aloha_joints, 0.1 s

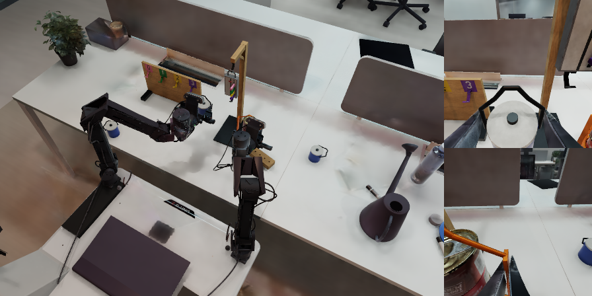R joints 31 94 40 41 31 6, 435 -154 160, 98 -3 -22, -2 -100 1, 4. L joints -49 90 48 39 -55 -1, 382 81 244, 99 9 -8, 9 -100 -1, 65. Camera -399 -448 1189, 53 30 -80, 49 -87 0
[-0.861, 1.576, 0.845, 0.679, -0.960, -0.021, 0.74, 0.546, 1.644, 0.707, 0.723, 0.547, 0.109, 0.04]

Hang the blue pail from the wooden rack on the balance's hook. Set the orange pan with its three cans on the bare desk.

[-0.904, 1.660, 0.918, 0.665, -0.996, -0.050, 0.27, 0.464, 1.700, 0.717, 0.772, 0.486, 0.084, 0.00]
